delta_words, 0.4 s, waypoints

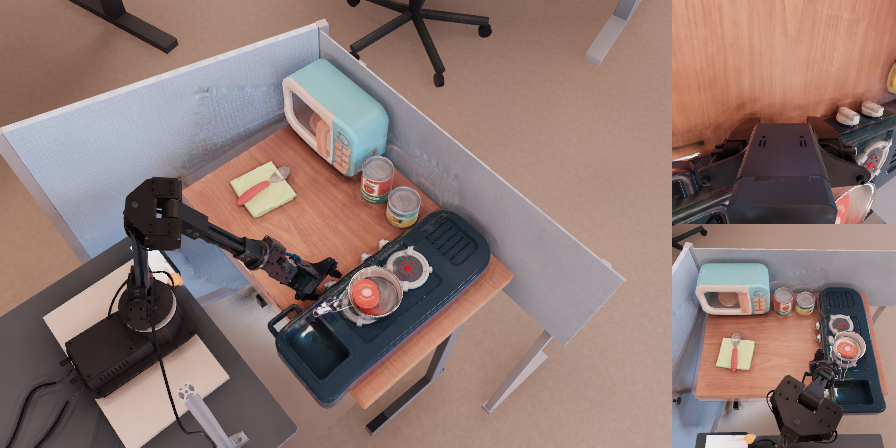R -18 1040 510, 39 87 30, 65 -49 58, 42. Camera 1068, 0 85 52, 100 0 0

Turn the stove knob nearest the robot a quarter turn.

R left 5 away 1 cw 1 open 1
